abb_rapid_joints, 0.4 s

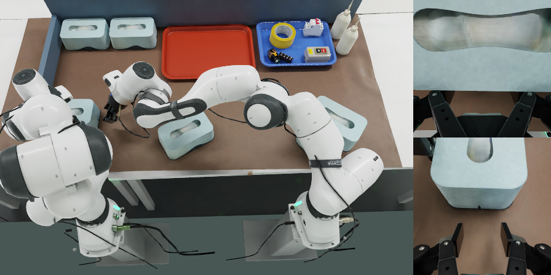R joints 35 61 41 -68 -30 151 -17, 362 394 50, 1 59 -81, 100 0 1, 52. L joints 40 -31 -25 -167 -18 138 38, 290 550 44, -3 3 -100, -3 -100 -3, 77. Camera -292 11 1175, 43 -1 -90, -2 -100 0
T_ROB_R: MoveAbsJ [35.3,61.3,41.2,-68.3,-30.3,151.0,-17.0], vmax, fine, tool0;
T_ROB_R: g_MoveTo 52.0;
T_ROB_L: MoveAbsJ [40.3,-31.3,-25.4,-167.1,-17.8,137.6,37.7], vmax, fine, tool0;
T_ROB_L: g_MoveTo 77.4;

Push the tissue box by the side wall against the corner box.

T_ROB_R: MoveAbsJ [35.0,58.4,41.7,-72.9,-30.4,152.2,-14.9], vmax, fine, tool0;
T_ROB_R: g_MoveTo 52.3;
T_ROB_L: MoveAbsJ [42.9,-15.4,-30.2,-155.6,-15.0,143.3,29.1], vmax, fine, tool0;
T_ROB_L: g_MoveTo 77.7;
